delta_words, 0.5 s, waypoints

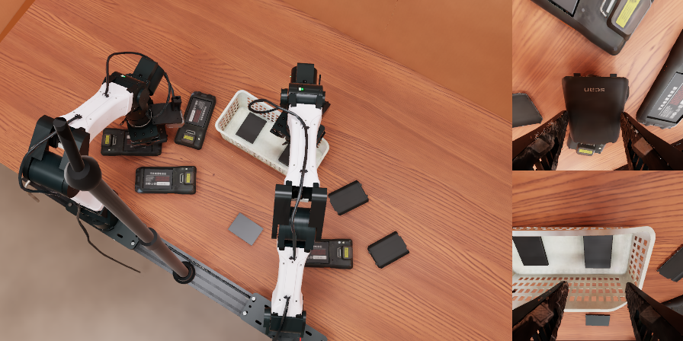R 99 1282 452, 0 100 -1, 84 0 -54, 59. L -268 1334 495, 0 100 -1, 23 -1 -97, 59. Camera 1394, 0 96 28, 100 0 0

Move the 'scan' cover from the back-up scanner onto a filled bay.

R up 3 away 2 tipaway 1 close 1 L left 26 down 6 near 9 tipaway 2 cw 15 close 10
